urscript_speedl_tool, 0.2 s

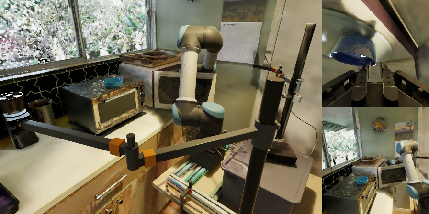R 38 504 1501, -79 61 -4, 13 11 -99, 22. Camera 642, 0 42 91, 100 0 0

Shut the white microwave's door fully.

speedl(in_tool([-0.007, -0.002, -0.042, 0.00, 0.00, 0.00]), a=5)
rq_move(190)
